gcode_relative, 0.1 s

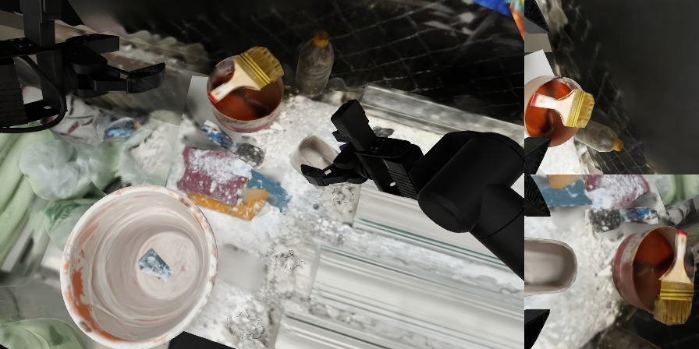R 505 -33 87, 29 55 -79, 88 -47 1, 99. L 521 311 271, 76 -33 -56, -33 -94 10, 108. Camera 208 12 766, 29 8 -95, 27 -96 0

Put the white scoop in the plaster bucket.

T1 G91 G1 X0.6 Y-0.4 Z-7.9 A0.0 B0.0 C0.0 S99.1
